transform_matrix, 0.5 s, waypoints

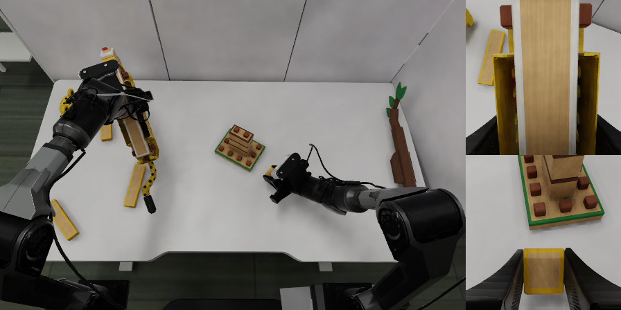R 330 -119 56, 50 59 -63, 77 -64 0, 30. L 430 255 222, 50 12 -86, 37 -92 9, 63. Camera 4 -2 856, 43 -1 -90, 2 -100 2
right matrix: 0.405 0.766 0.499 0.330 0.484 -0.643 0.594 -0.119 0.776 0.000 -0.631 0.056; gripper: 0.030
left matrix: 0.782 0.369 0.502 0.430 0.362 -0.925 0.116 0.255 0.507 0.091 -0.857 0.222; gripper: 0.063

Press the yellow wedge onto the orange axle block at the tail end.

right matrix: 0.121 0.865 0.486 0.340 0.713 -0.417 0.564 -0.086 0.690 0.279 -0.668 0.086; gripper: 0.000
left matrix: 0.787 0.358 0.502 0.430 0.355 -0.929 0.107 0.255 0.504 0.094 -0.858 0.222; gripper: 0.022
